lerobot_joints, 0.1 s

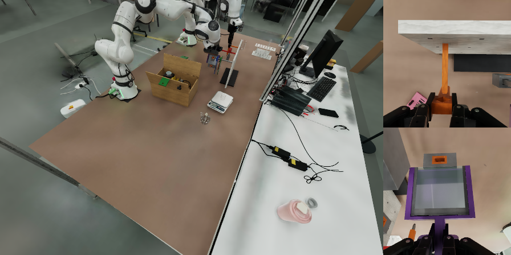R joints -88 -51 120 -90 90 118 88, 448 131 201, -7 63 -77, -99 -11 0, 15. L joints -38 5 10 -123 5 133 -38, 528 286 216, 11 1 -99, 13 -99 0, 27. Camera 847 -1159 868, -23 55 -81, 88 47 7
{"right_j1.pos": -87.7, "right_j2.pos": -50.7, "right_j3.pos": 119.6, "right_j4.pos": -90.1, "right_j5.pos": 90.1, "right_j6.pos": 117.7, "right_j7.pos": 87.9, "right_grip.pos": 17, "left_j1.pos": -37.6, "left_j2.pos": 5.4, "left_j3.pos": 10.1, "left_j4.pos": -123.2, "left_j5.pos": 4.7, "left_j6.pos": 133.2, "left_j7.pos": -37.5, "left_grip.pos": 31}

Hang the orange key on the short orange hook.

{"right_j1.pos": -90.6, "right_j2.pos": -52.7, "right_j3.pos": 120.5, "right_j4.pos": -86.1, "right_j5.pos": 89.8, "right_j6.pos": 116.2, "right_j7.pos": 88.8, "right_grip.pos": 0, "left_j1.pos": -37.0, "left_j2.pos": 8.3, "left_j3.pos": 10.2, "left_j4.pos": -119.8, "left_j5.pos": 4.0, "left_j6.pos": 132.3, "left_j7.pos": -36.1, "left_grip.pos": 0}
